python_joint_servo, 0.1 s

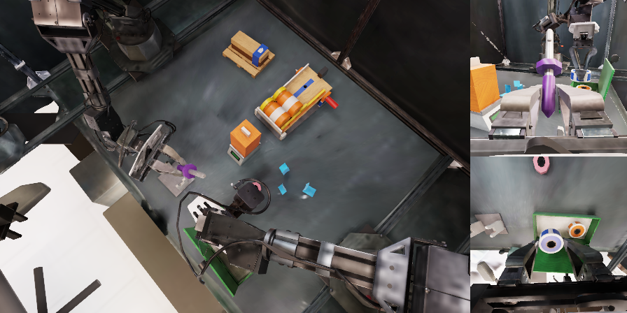R joints 32 9 16 -2 61 122, -197 -136 99, 2 5 -100, 0 -100 -5, 48. L joints -46 34 32 114 85 -158, -168 31 116, 33 -94 10, -94 -33 0, 14. Camera -187 -190 793, 19 22 -96, 74 -67 -1
right.servo_j([0.551, 0.156, 0.287, -0.042, 1.072, 2.133])
right.gripper.move(0.048)
left.servo_j([-0.803, 0.596, 0.565, 1.994, 1.487, -2.754])
left.gripper.move(0.014)

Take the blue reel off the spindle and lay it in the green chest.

right.servo_j([0.533, 0.235, 0.343, 0.002, 0.967, 2.176])
right.gripper.move(0.004)
left.gripper.move(0.000)
